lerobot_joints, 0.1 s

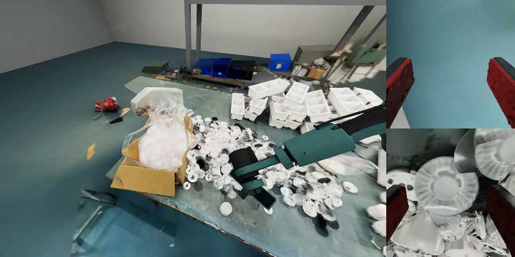R joints 27 89 138 89 -116 71 -28, 588 -246 33, 30 -35 -89, 76 65 0, 51. L joints -94 1 54 -136 -54 122 -47, 504 724 289, 7 73 -68, 25 -67 -70, 46. Base. Camera 390 -1 600, 70 0 -72, 0 -100 0
{"right_j1.pos": 27.1, "right_j2.pos": 88.9, "right_j3.pos": 138.1, "right_j4.pos": 88.5, "right_j5.pos": -115.6, "right_j6.pos": 71.5, "right_j7.pos": -28.0, "right_grip.pos": 59, "left_j1.pos": -93.8, "left_j2.pos": 1.0, "left_j3.pos": 54.0, "left_j4.pos": -136.1, "left_j5.pos": -54.4, "left_j6.pos": 121.5, "left_j7.pos": -47.0, "left_grip.pos": 54, "forward.pos": 0.0, "left.pos": 0.0, "turn_left.pos": 0.0}

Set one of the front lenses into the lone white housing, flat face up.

{"right_j1.pos": 26.9, "right_j2.pos": 88.8, "right_j3.pos": 138.0, "right_j4.pos": 88.4, "right_j5.pos": -115.8, "right_j6.pos": 71.3, "right_j7.pos": -28.0, "right_grip.pos": 59, "left_j1.pos": -93.8, "left_j2.pos": 1.0, "left_j3.pos": 54.0, "left_j4.pos": -136.1, "left_j5.pos": -54.4, "left_j6.pos": 121.5, "left_j7.pos": -47.0, "left_grip.pos": 52, "forward.pos": 0.0, "left.pos": 0.0, "turn_left.pos": 0.0}
